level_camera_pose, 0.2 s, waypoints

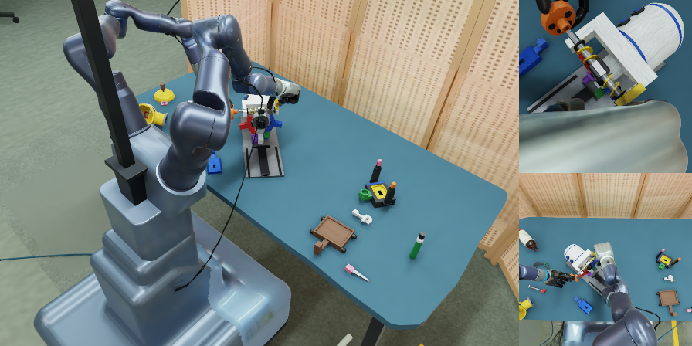R 69 820 1186, -35 91 23, 56 0 83, 52, tips -13 85 128, -27 127 150, -30 77 98, -43 78 81, -58 81 72. L -88 850 1203, 75 22 -63, 0 94 33, 53, tips -2 85 127, 15 126 150, 17 78 90, 32 83 76, 51 85 69. Camera 994, 1 69 72, 100 -1 0
R517705546465591523556500583052t500500500i500500500m500500500r500500500l500500500 L478712551575522437500594533053t500500500i500500500m500500500r500500500l500500500

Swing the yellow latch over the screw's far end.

R517705546465591523556500583056t500501499 L478712550575520437500595531005
